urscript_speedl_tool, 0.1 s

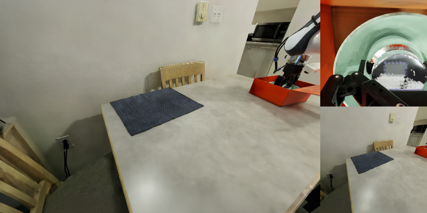R 714 319 694, 1 100 0, -95 1 -31, 82. Camera 363, 0 52 86, 100 1 0

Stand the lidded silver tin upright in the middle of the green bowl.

speedl(in_tool([0.002, -0.004, 0.004, 0.00, 0.00, 0.00]), a=5)
rq_move(123)
